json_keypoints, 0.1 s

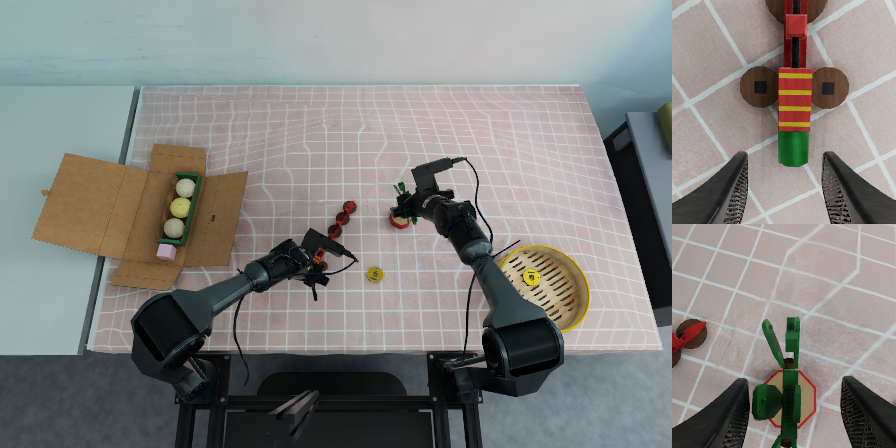R 398 -198 144, 55 18 -82, 32 -95 0, 49. L 243 60 47, 14 -5 -99, -51 -86 -3, 40. Camera 6 -21 1016, 35 0 -94, 0 -100 0
{"right": {"points": [332.1, -220.0, 241.7, 386.8, -165.2, 143.8, 409.1, -230.5, 144.0]}, "left": {"points": [225.9, 65.8, 165.8, 227.4, 34.6, 46.1, 257.9, 85.8, 48.0]}}

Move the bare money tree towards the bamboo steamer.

{"right": {"points": [330.9, -218.1, 236.9, 384.7, -162.1, 139.0, 407.7, -228.2, 138.8]}, "left": {"points": [226.0, 62.5, 177.1, 232.1, 23.6, 59.9, 262.4, 75.5, 59.6]}}
